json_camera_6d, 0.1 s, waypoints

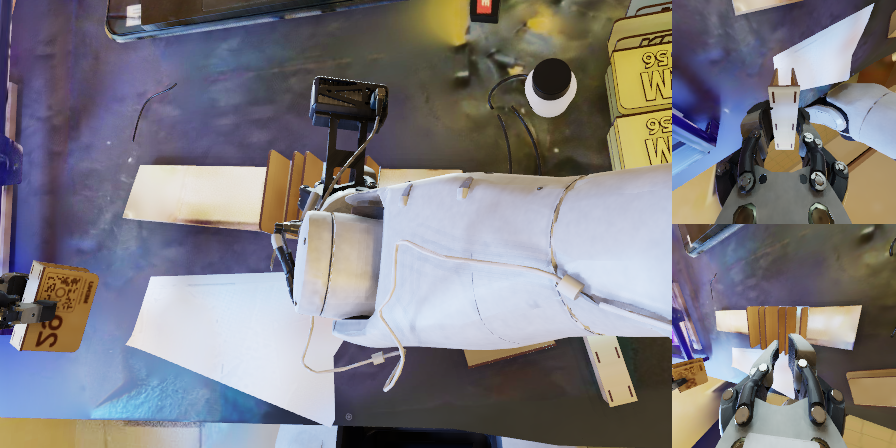R 6 -39 745, -7 -31 95, 99 10 10, 12. L -351 96 824, 67 9 74, 71 22 -67, 28. Camera 859, -26 -13 -96
{"right": {"position": [0.006, -0.039, 0.745], "rotation": [0.125, -0.945, -0.301, 0.990, 0.098, 0.102], "gripper": 0.012}, "left": {"position": [-0.351, 0.096, 0.824], "rotation": [0.223, -0.971, -0.087, 0.711, 0.222, -0.668], "gripper": 0.028}}

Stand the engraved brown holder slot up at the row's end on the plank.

{"right": {"position": [-0.011, -0.030, 0.703], "rotation": [0.283, -0.935, -0.212, 0.825, 0.124, 0.552], "gripper": 0.014}, "left": {"position": [-0.272, 0.058, 0.766], "rotation": [0.058, -0.998, -0.038, 0.379, 0.057, -0.924], "gripper": 0.000}}
